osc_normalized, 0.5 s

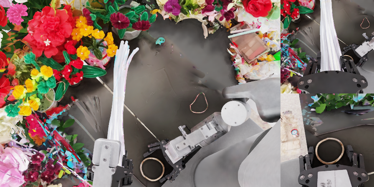R 170 136 21, 19 85 -50, 98 -22 0, 70. L 244 203 222, 44 -55 -71, -79 -62 0, 37. Camera 162 208 962, 18 -18 -97, -71 -71 0

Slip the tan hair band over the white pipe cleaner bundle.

[0.001, -0.002, -0.034, 0.000, 0.000, -0.001, -1.00, 0.000, 0.000, 0.000, 0.000, 0.000, 0.000, 1.00]
